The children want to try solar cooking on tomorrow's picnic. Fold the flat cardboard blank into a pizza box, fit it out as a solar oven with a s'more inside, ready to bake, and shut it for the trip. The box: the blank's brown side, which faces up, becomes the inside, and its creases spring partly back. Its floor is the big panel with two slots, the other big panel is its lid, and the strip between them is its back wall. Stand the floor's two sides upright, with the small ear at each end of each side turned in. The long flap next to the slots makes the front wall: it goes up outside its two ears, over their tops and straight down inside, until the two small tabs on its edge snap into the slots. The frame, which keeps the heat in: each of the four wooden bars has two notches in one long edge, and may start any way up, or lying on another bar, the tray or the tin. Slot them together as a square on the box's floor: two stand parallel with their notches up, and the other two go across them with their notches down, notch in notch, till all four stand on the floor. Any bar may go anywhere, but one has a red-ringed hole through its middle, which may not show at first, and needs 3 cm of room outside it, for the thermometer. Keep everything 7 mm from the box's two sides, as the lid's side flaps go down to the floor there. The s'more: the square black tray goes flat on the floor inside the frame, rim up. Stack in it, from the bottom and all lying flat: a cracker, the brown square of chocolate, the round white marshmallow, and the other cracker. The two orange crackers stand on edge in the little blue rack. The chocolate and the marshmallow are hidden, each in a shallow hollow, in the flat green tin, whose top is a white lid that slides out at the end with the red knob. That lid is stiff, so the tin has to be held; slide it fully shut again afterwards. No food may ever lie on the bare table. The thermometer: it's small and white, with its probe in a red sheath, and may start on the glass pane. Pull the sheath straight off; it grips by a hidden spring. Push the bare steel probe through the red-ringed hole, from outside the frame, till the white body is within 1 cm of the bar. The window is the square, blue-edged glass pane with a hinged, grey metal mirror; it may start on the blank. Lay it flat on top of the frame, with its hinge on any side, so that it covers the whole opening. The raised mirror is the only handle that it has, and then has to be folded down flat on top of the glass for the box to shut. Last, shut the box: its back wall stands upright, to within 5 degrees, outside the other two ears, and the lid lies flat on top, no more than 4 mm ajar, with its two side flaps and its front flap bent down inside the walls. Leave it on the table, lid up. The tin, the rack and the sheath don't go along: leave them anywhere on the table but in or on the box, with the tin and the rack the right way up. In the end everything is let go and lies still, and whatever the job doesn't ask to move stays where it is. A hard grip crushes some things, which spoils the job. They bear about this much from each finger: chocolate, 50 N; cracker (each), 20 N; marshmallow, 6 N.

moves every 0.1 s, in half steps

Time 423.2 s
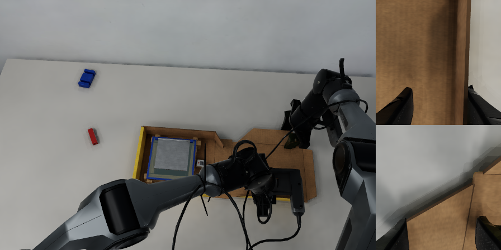C563 R567704343481598488496487401050 L550697305537593507496509401038

R506500530516502497500 L495496522476498500489
R506500528516502497500 L497508516480498499489
R506500530516502497500 L497512514486498499493
R506500530516502497500 L499516512490498499492
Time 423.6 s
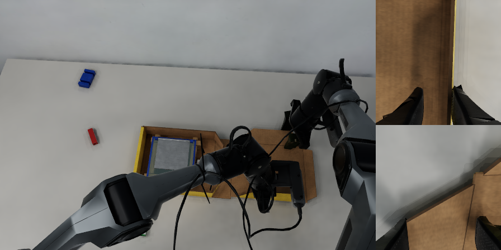C563 R567704343481598488495487401050 L550696305536593495496496400021

R506500530514502497500 L499518512492498499494
R506498526514502497500 L498518506496498500490
R505498520512502497500 L496516498498496500492
R503496514510502497500 L496516500498496500487
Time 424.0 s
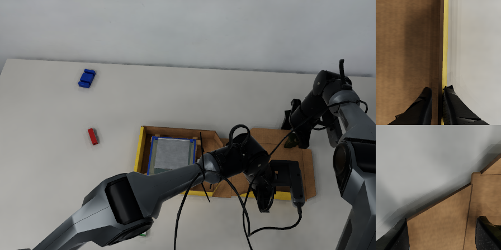C563 R567704344482598491495490401050 L550696305537593493496494400010

R503496510508500499500 L496514502498498500491
R504492506508500501500 L496512506
R504490504506500504500 L497512510
R504488502506500504500 L497512510
